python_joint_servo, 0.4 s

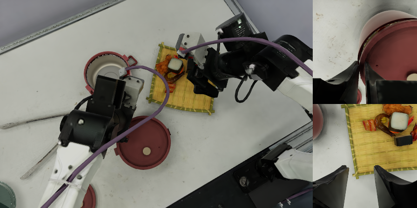R joints 8 79 69 -52 -22 -27, 301 -216 170, 39 43 -81, 68 -73 -6, 40. L joints -42 110 96 -57 5 5, 297 26 124, 19 -26 -95, -75 -66 3, 8. Camera 158 2 775, 23 -14 -96, -48 -88 1
right.servo_j([0.135, 1.384, 1.212, -0.906, -0.381, -0.477])
right.gripper.move(0.040)
left.servo_j([-0.731, 1.928, 1.678, -1.000, 0.085, 0.091])
left.gripper.move(0.008)

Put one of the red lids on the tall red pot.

left.servo_j([-0.722, 1.960, 1.713, -1.032, 0.074, 0.112])
left.gripper.move(0.000)
